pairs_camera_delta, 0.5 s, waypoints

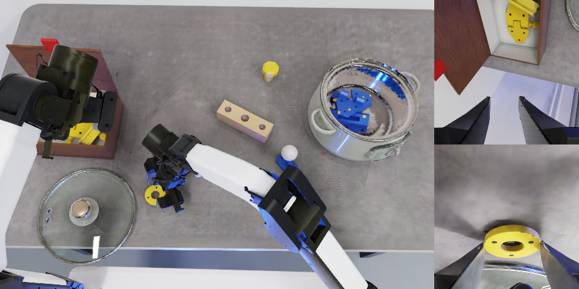R -155 123 892, -43 53 73, 41 84 -36, 52. L -304 -68 659, -45 -11 89, -19 98 2, 27. Camera 882, 1 -41 -91

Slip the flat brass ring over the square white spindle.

R: position x=+67 y=-141 z=-61 rotation rx=-1.8 ry=+8.2 rz=+23.6 grip=-40 | L: rotation rx=+0.0 ry=-0.1 rz=+0.0
